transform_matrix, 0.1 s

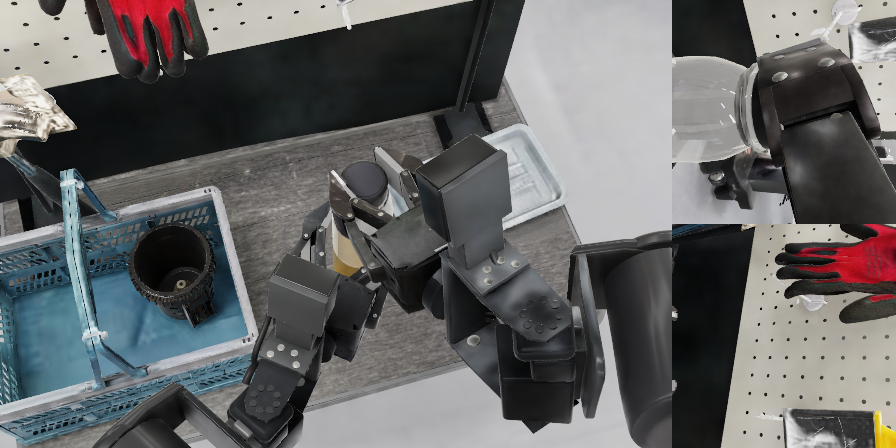R 429 -42 387, 90 26 -34, 28 -96 0, 39. L 434 -47 291, 77 -62 -17, -63 -78 0, 54. Camera 149 59 921, 42 -12 -90, -27 -96 0
right matrix: 0.328 0.277 0.903 0.429 0.092 -0.961 0.262 -0.042 0.940 -0.002 -0.340 0.387; gripper: 0.039
left matrix: 0.131 -0.628 0.767 0.434 -0.112 -0.778 -0.618 -0.047 0.985 -0.005 -0.172 0.291; gripper: 0.054

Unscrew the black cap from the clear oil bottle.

right matrix: 0.313 0.392 0.865 0.430 0.137 -0.920 0.367 -0.043 0.940 0.004 -0.341 0.387; gripper: 0.000
left matrix: 0.120 -0.694 0.710 0.432 -0.124 -0.720 -0.683 -0.049 0.985 -0.006 -0.173 0.291; gripper: 0.012
